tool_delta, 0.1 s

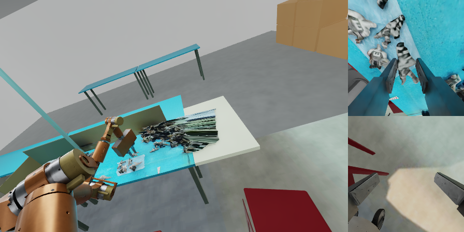R 531 929 -62, 26 90 34, 78 1 -63, 84. L -504 636 672, 0 100 0, 35 0 94, 25. Base. Head 43 41. Camera 698, -19 54 82, 94 33 0

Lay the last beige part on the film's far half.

R500500500 L496496514500500499497 B500500500 E500500
